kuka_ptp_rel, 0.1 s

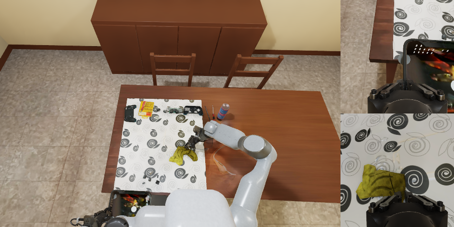R joints 32 62 -111 73 79 -12 -42, 489 -68 20, -12 49 -87, 96 -17 -23, 10. L joints 146 -77 -78 -134 -33 31 30, 90 376 90, 50 -13 -86, -2 -99 13, 6. Camera 60 28 1347, 47 1 -89, 2 -100 0

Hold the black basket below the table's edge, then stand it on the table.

R: PTP_REL {A1 0.04, A2 0.27, A3 0.26, A4 0.61, A5 0.18, A6 -0.33, A7 1.14}
R: GRIP(0.0)
L: PTP_REL {A1 0.26, A2 -0.61, A3 1.27, A4 -0.18, A5 0.88, A6 -0.69, A7 -0.38}
L: GRIP(0.0)
